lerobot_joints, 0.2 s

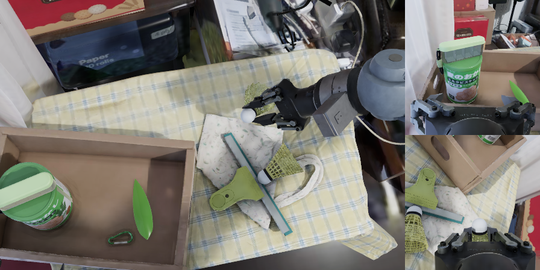R joints 24 33 -79 100 14 3 -30, 491 -94 106, 25 60 -76, 78 34 53, 27. L joints 108 -80 -73 -135 -14 34 44, 304 328 143, 79 -22 -58, -27 -96 1, 103. Camera 172 68 1098, 29 -6 -96, -22 -98 0
{"right_j1.pos": 23.7, "right_j2.pos": 32.6, "right_j3.pos": -78.6, "right_j4.pos": 100.3, "right_j5.pos": 13.8, "right_j6.pos": 3.5, "right_j7.pos": -29.8, "right_grip.pos": 26, "left_j1.pos": 108.4, "left_j2.pos": -79.6, "left_j3.pos": -72.8, "left_j4.pos": -135.3, "left_j5.pos": -14.4, "left_j6.pos": 34.4, "left_j7.pos": 43.6, "left_grip.pos": 100}

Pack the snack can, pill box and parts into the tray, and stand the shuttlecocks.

{"right_j1.pos": 20.1, "right_j2.pos": 32.2, "right_j3.pos": -77.4, "right_j4.pos": 94.7, "right_j5.pos": 20.8, "right_j6.pos": 9.0, "right_j7.pos": -27.4, "right_grip.pos": 16, "left_j1.pos": 108.4, "left_j2.pos": -79.6, "left_j3.pos": -72.8, "left_j4.pos": -135.3, "left_j5.pos": -14.4, "left_j6.pos": 34.4, "left_j7.pos": 43.6, "left_grip.pos": 100}
